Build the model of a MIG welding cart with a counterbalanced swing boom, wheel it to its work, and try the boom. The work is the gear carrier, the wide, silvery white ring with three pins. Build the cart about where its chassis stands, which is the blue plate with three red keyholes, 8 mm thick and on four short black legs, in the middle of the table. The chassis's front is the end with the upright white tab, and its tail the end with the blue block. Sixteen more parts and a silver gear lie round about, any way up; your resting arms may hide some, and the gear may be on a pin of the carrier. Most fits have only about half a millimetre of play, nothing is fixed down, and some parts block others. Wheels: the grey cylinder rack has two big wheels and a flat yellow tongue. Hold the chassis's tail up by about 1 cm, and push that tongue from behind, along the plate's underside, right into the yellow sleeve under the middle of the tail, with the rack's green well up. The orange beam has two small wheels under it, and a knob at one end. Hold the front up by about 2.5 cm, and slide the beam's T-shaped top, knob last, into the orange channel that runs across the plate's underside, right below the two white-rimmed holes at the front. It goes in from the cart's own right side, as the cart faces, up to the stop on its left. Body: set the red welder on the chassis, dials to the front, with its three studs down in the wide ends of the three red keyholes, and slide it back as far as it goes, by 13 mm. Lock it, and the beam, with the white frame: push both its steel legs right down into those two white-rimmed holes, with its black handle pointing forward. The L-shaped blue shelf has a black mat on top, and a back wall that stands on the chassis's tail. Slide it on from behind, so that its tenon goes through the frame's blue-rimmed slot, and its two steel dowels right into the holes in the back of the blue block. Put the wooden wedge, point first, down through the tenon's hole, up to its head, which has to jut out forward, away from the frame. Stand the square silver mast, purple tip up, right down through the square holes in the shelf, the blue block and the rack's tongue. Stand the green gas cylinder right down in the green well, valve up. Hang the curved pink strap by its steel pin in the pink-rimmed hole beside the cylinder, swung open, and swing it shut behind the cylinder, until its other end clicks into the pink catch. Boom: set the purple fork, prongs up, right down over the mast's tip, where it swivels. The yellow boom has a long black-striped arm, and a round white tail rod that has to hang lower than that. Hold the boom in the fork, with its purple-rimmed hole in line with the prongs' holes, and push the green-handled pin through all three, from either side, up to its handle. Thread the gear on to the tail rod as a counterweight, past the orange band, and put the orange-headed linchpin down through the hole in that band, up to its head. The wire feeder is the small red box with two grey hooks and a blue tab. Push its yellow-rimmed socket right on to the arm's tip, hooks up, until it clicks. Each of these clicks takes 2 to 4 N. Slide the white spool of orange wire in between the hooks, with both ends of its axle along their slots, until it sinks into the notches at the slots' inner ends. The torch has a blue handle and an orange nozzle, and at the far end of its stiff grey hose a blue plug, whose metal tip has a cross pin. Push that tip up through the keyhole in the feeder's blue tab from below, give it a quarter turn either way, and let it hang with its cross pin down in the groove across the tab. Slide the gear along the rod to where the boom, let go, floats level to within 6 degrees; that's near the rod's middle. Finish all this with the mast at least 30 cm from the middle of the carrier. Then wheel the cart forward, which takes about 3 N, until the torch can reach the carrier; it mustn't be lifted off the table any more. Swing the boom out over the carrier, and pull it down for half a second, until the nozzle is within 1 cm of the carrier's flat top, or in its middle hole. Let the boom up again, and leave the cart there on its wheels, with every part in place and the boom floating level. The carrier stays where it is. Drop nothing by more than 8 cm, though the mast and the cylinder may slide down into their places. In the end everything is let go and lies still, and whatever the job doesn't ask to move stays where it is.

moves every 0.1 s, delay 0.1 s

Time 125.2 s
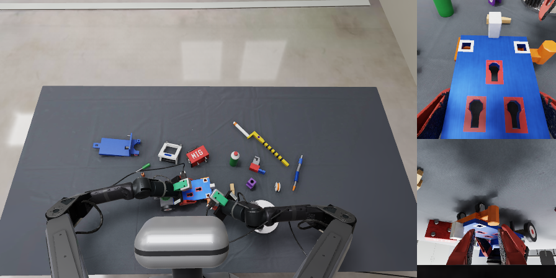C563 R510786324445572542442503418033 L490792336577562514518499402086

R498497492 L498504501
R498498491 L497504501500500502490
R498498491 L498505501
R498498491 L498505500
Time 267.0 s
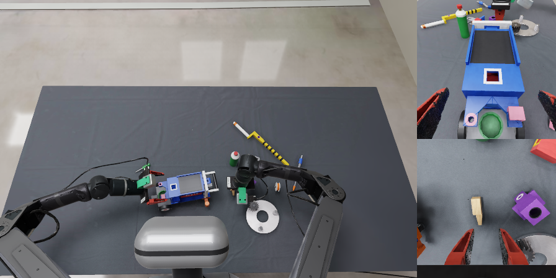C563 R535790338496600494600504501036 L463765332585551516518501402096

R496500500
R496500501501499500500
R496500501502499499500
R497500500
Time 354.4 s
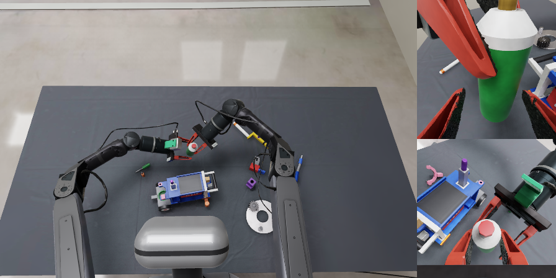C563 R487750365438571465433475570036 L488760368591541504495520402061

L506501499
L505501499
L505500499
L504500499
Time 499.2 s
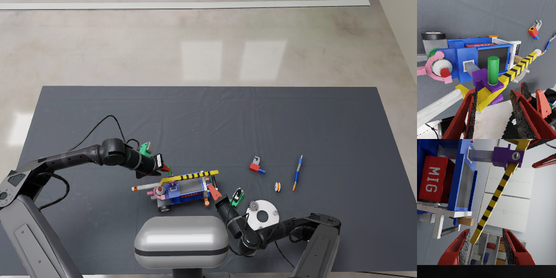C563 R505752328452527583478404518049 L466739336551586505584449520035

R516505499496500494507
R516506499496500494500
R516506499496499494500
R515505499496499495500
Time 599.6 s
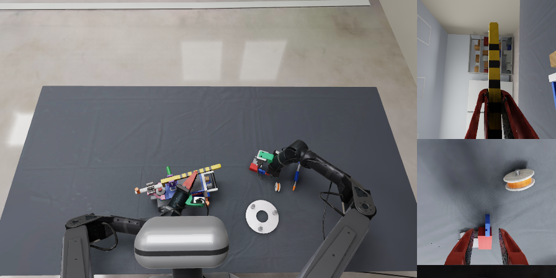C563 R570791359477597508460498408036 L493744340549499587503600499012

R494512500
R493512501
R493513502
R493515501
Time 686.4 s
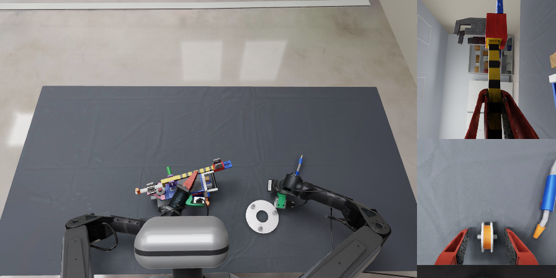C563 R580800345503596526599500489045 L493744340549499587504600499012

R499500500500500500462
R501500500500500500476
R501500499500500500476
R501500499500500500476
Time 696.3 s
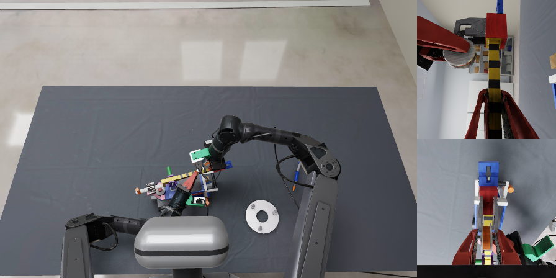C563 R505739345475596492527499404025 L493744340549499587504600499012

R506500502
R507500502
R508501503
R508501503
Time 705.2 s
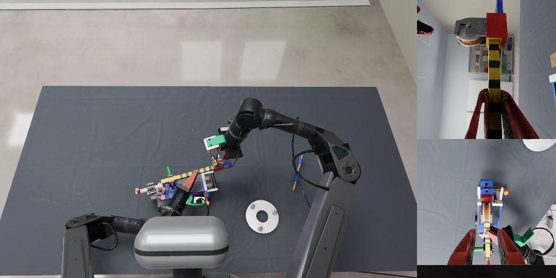C563 R517722348474596492524498403032 L493744340549499587503600499012

R522521518497522500500
R528526520497526500500
R533531520496529500500
R538536520495532500500
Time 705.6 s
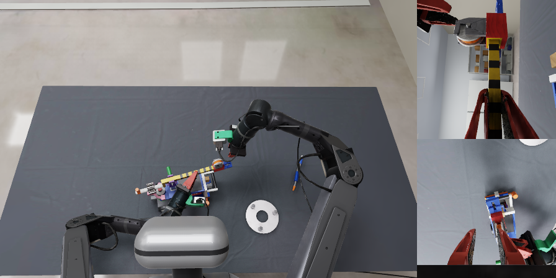C563 R525731355473596496493494400032 L493744340549499587503600499012

R544540520495535499500
R549543517495537499500
R553545514495538498500
R557547511494539497500
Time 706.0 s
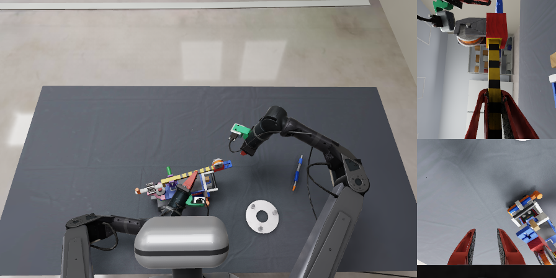C563 R541746362474596502446487417032 L493744340549499587503600499012

R560548507494539497500
R562548503495538497500
R565547499496538496500
R565545494496537495500
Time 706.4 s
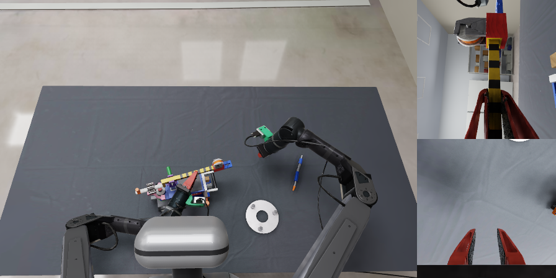C563 R563764365481598508410486458032 L493744340549499587503600499012

R563542490497534494500
R560538488497531494500
R556533486498528495500
R551529486499525495500
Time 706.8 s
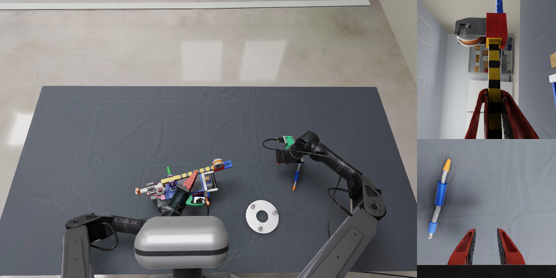C563 R585780362492599510400492503032 L493744340549499587503600499012

R545524485499522495500
R537519487500517496500
R528513490500512497500
R518507494500508498500
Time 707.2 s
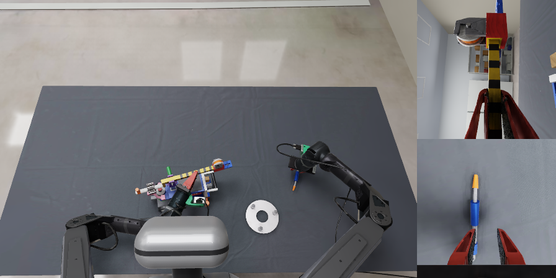C563 R600789357500600510405497530032 L493744340549499587503600499012

R509503498500504499500
R504501500
R502500500
hold
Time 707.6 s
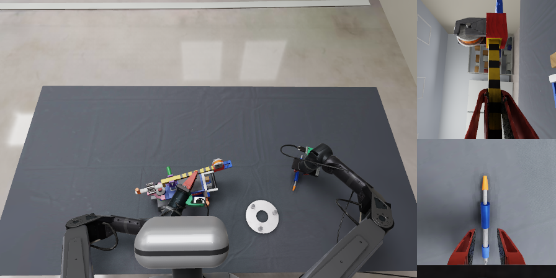C563 R603790356502600509406499535032 L493744340549499587503600499012

hold
R502505501
R502509501
R501511501
R500509501
R498509502
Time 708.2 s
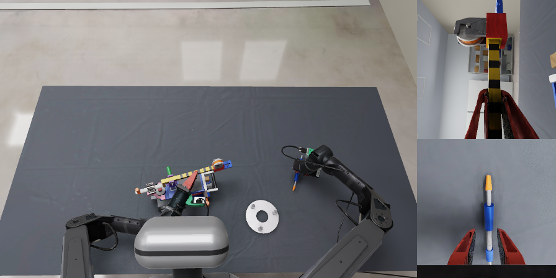C563 R605793356502600510407499537032 L493744340549499587503600499012

R498507502
R498507502
R498506502
R498506501
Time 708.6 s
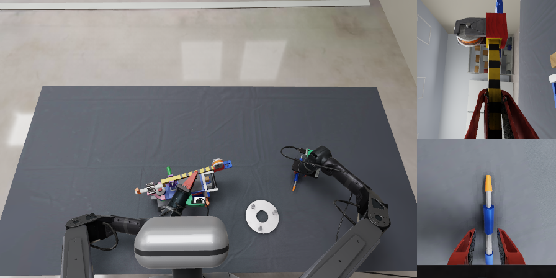C563 R605796356502600510407499537032 L493744340549499587503600499012

R498506501
R498505502
R498505502
R498504501
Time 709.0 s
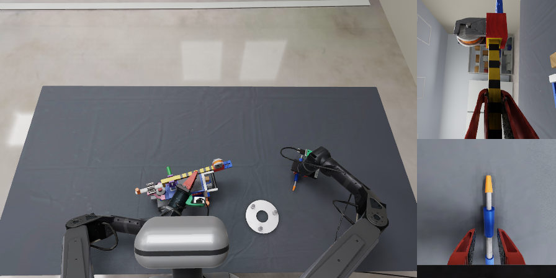C563 R605797356503600510407499537032 L493744340549499587503600499012

R499504501
R499504501
R498503502
R498503501
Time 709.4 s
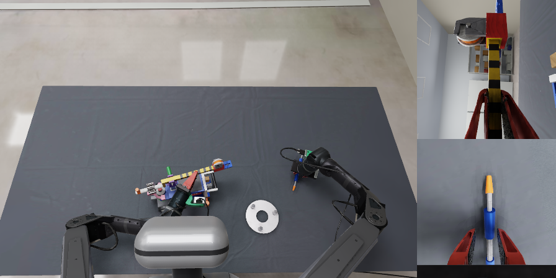C563 R605799357503600510407499537032 L493744340549499587503600499012

R498503502
R498504501
R498503501
R498503501
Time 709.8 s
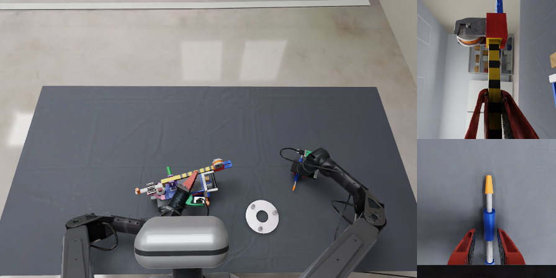C563 R605800357502600510407499537032 L493744340549499587503600499012

R499502502
R498503502
R498503501
R498504501
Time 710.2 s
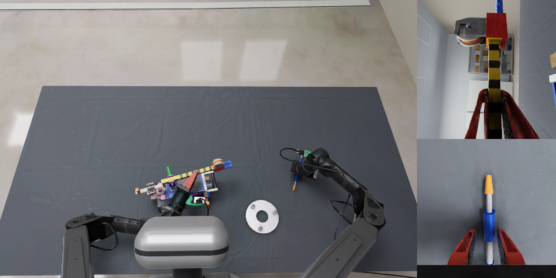C563 R605801357502600510407499537032 L493744340549499587503600499012

R499502501
R498501501
R498500501
R498501501
R498500501
R498500501
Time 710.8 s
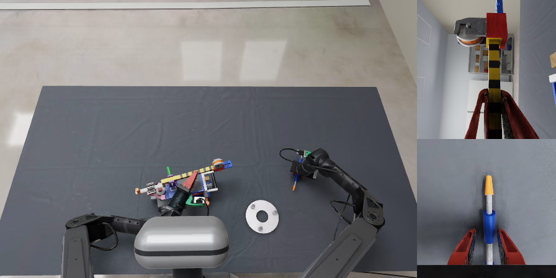C563 R605801357502600510407499537032 L493744340549499587503600499012

hold
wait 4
R499500501501500500493
R499500501500500500493
R499500500500500500471
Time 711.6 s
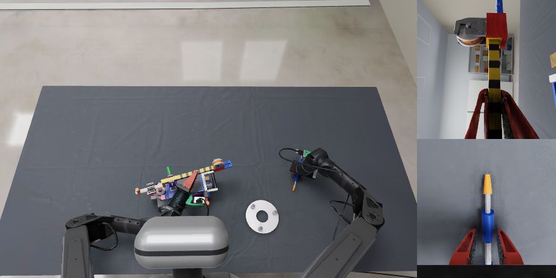C563 R605801357503599510407499536027 L493744340549499587503600499012

R499500500500500500475
R500500499500500500487
R500500499500500500487
R500500499500500500487
R500496500
R500492500
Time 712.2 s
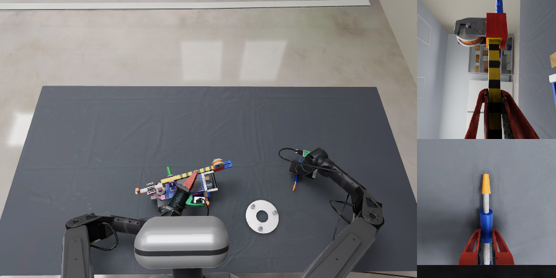C563 R604801357502599510407499536014 L493744340549499587503600499012

R500480500
R501468501
R503456502
R503450501
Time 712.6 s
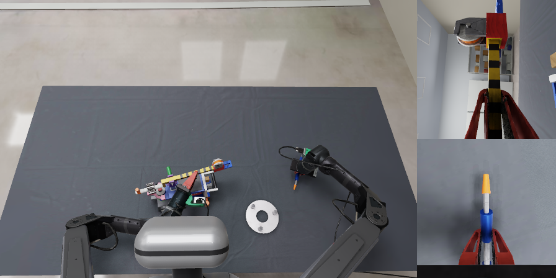C563 R603794357503600509406499535014 L493744340549499587503600499012

R503449502
R503451502
R502470501
R501488501
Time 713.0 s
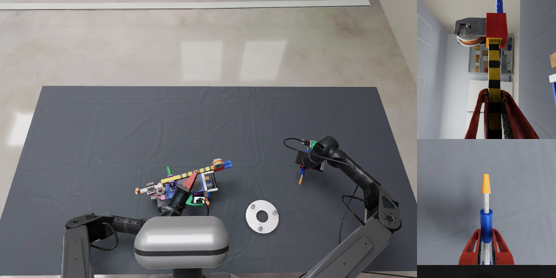C563 R604776358503599510406499535014 L493744340549499587503600499012

R501499499
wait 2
R501500500
R500501504502500500490
R499503511505499500490
R497505518508499501490
R495506523510498501490
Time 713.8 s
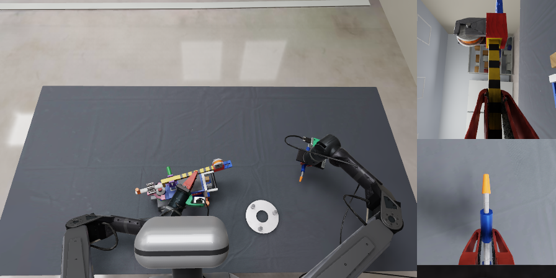C563 R604775360502599515406497535014 L493744340549499587503600499012

R495507527512497501490
R492507532514496501490
R490507535515495501490
R487505537517494501490
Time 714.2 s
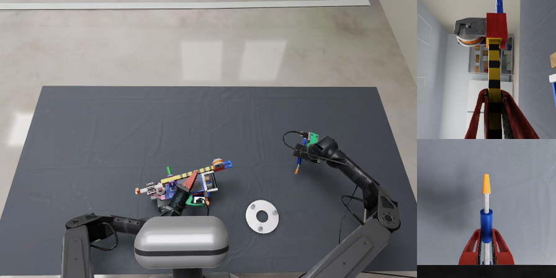C563 R601777371499595532405489530014 L493744340549499587503600499012

R485503538518492501490
R482502538519491502490
R479500538520490502490
R474498535521488502490
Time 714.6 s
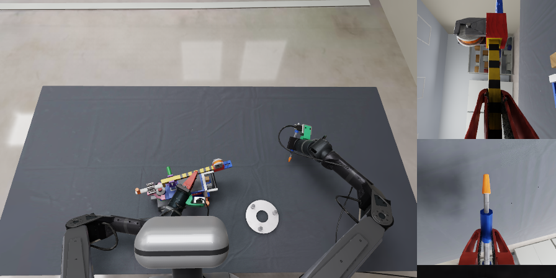C563 R595777386492583555403480515014 L493744340549499587503600499012

R470496532521486502490
R467495527521485503490
R463494522521484503490
R459494515520482503490
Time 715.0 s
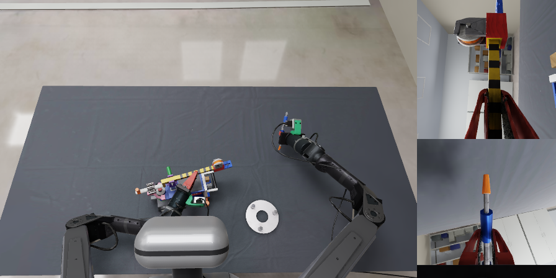C563 R584774398476562575404476489014 L493744340549499587503600499012

R456494507519480504490
R454493500519479504490
R454495493518479504490
R453497486516478504490
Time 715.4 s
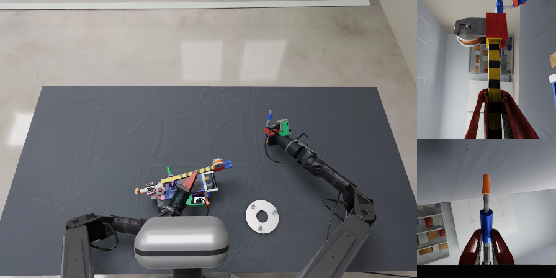C563 R566771400451538578413478456014 L493744340549499587503600499012

R453499478515477504490
R454500471514476504490
R457502466513477504490
R461504462511477504490
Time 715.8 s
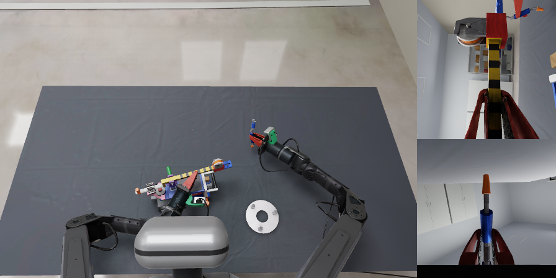C563 R548769390425519564434486426014 L493744340549499587503600499012

R465505458510477505490
R470507456508478504490
R474508456507479504490
R478508457506480504490
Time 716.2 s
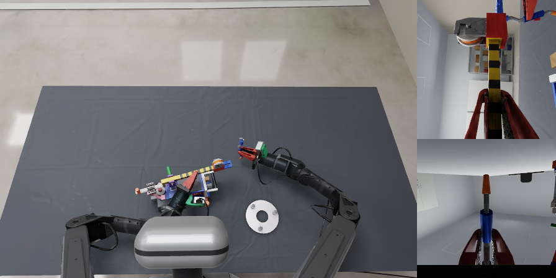C563 R535771372408507538461494408014 L493744340549499587503600499012

R482508459505481504490
R486508461504483503490
R489507466503485502490
R492506471503488502490
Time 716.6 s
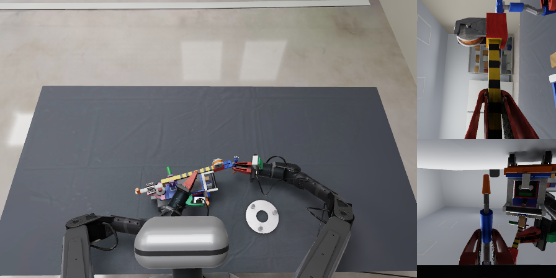C563 R529774356401501514486498401014 L493744340549499587503600499012

R494505477502490502490
R496505482501492501490
R497503490501496501490
R498501497
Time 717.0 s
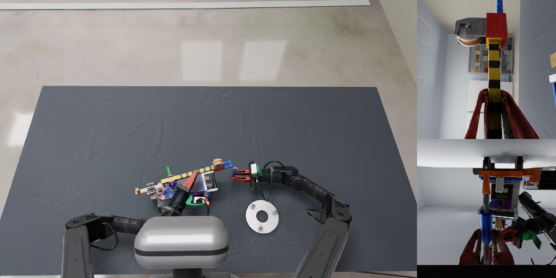C563 R528775347400498502498501400015 L493744340549499587503600499012

hold
hold
hold
hold
R497500499500497500490 L500500498500502500490
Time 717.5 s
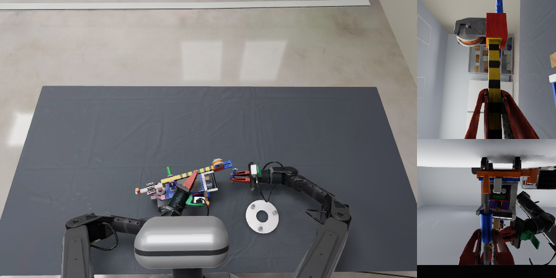C563 R527776347400498501499501400015 L493744340549499587503600499012

R495499498500495500490 L501500497500503500490
R494500499500494500490 L501500497500503500490
R494498500501495500490 L500501498500503500490
R494498500501496500490 L500501498
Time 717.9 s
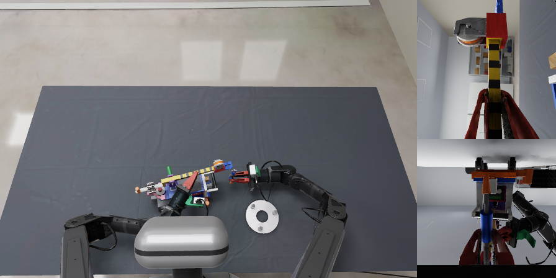C563 R526776346400497496504500400015 L494744340550499586503600500012

R495498499500496500490 L500501498
R496499500500496500490 L500500498500502500490
R496499501500496500490
R496499501500497499490 L500500498
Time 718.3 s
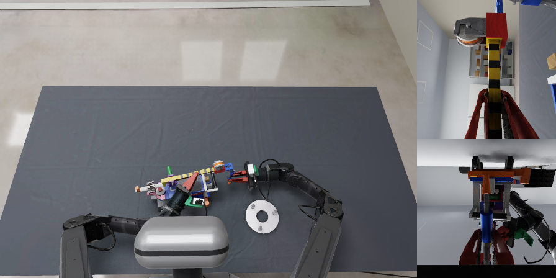C563 R525776345401497490510500401015 L494744339553498585503600500012

R496499500500497499490 L500501499499502500490
R497499500 L500501499
R497499500501498500490 L500501499
R497499500501497500490
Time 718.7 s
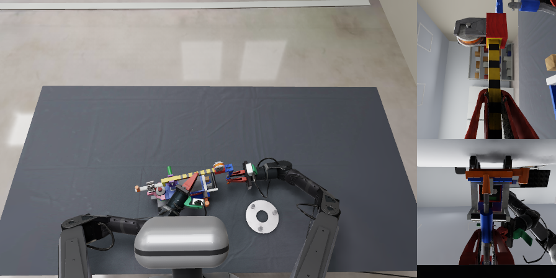C563 R524776345401498487513500401015 L494744339554499584503600500012

R497499500
R496499501500498500490
R497499500500497500490
R497499500500497500490
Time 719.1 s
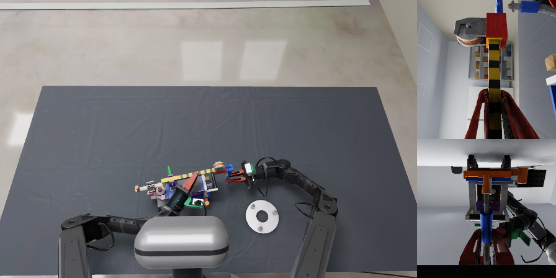C563 R523776345401497483517501401015 L494744339554499584503600500012

R496499501500497500490
R497499501
R497499501
hold
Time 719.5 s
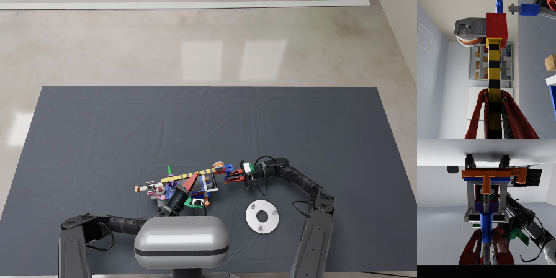C563 R521775345402497480520500402015 L494744339554499584503600499012

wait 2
R500499500500499499490
R500498501499498499490
R499497501
R498498501499498499490
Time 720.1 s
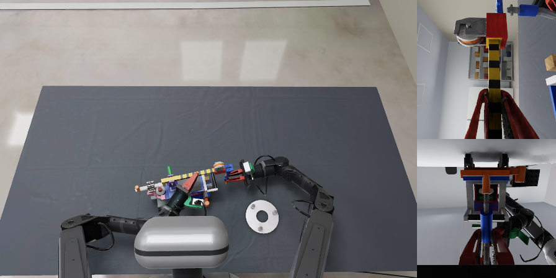C563 R521775345402498479521500402015 L494744339554499584503600499012

R499498500
R500498501499498499490
hold
hold
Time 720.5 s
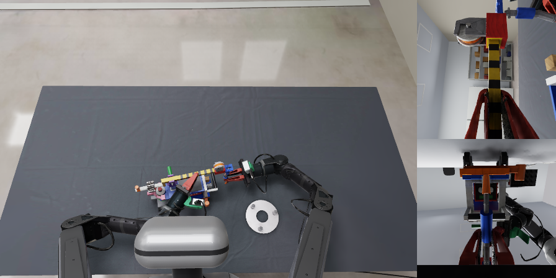C563 R521774345403498477523498403015 L494744339554499584503600499012

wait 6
R500499500
hold
R500498500
R500498499
R501497500
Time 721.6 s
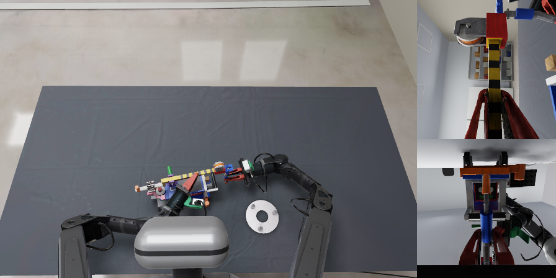C563 R521774345403499476524498403015 L494744339554499584503600499012

R500497499
R501498500
R501498500
R501497500
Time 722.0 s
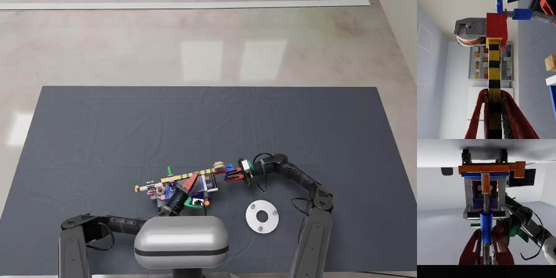C563 R520773345403498476524498403015 L494744339555499584503600499012

R501497500
R502497500
R501496500
R501496500
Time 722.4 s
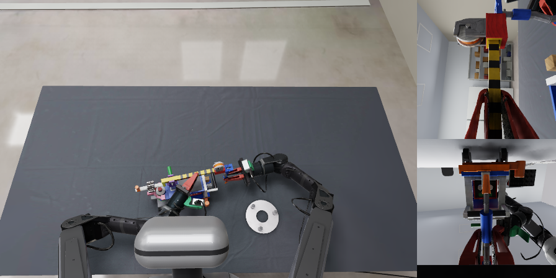C563 R521773345403499476524498403015 L494744339555499584503600499012

R501495500
R500494500
R500494501
R500494501
